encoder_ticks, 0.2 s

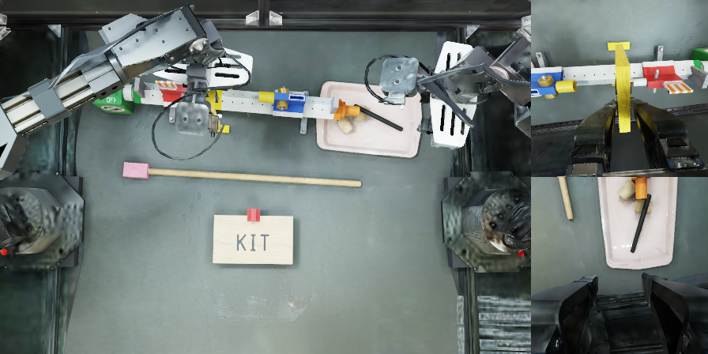R joints -45 -19 23 4 82 -35, 176 -266 213, -1 8 -100, 99 -16 -2, 39. L joints 33 18 -12 0 84 126, 244 92 167, 0 1 -100, 8 100 1, 16. Camera -1 4 897, 10 -1 -99, 0 -100 1
1532,1832,2310,2095,2979,1650,39,2419,2255,1914,2050,3001,3484,16

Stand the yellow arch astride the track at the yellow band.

1532,1832,2310,2095,2979,1650,40,2419,2258,1914,2050,3001,3485,0
